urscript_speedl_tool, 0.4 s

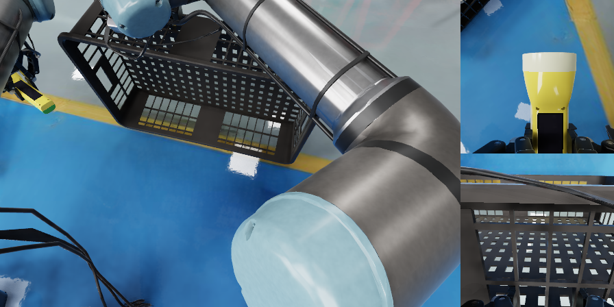R -147 350 616, 12 82 56, -97 -1 22, 59. L -508 511 561, -1 100 0, 57 1 82, 35. Camera 794, 3 81 59, 100 -3 0

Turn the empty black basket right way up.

speedl(in_tool([0.040, -0.009, 0.027, 0.30, 0.31, 0.57]), a=5) # right
rq_move(202) # right
speedl(in_tool([0.000, 0.000, 0.000, 0.00, 0.00, 0.00]), a=5) # left
rq_move(254) # left
